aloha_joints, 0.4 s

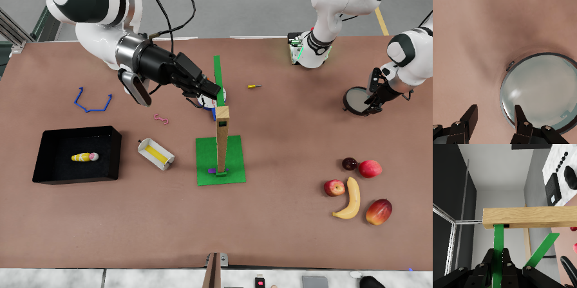R joints 25 4 16 -105 131 153 -45, 563 13 557, 49 87 -2, -1 -1 -100, 14. L joints -13 -7 42 -158 12 153 131, 343 705 95, 0 0 -100, -92 38 0, 51. Camera 819 26 939, -33 -2 -94, 0 100 -2
[-0.223, -0.126, 0.725, -2.760, 0.204, 2.676, 2.289, 0.57, 0.435, 0.063, 0.275, -1.825, 2.282, 2.671, -0.787, 0.15]

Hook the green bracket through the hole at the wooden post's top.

[-0.223, -0.126, 0.725, -2.760, 0.204, 2.676, 2.289, 0.56, 0.435, 0.099, 0.274, -1.773, 2.237, 2.693, -0.730, 0.00]
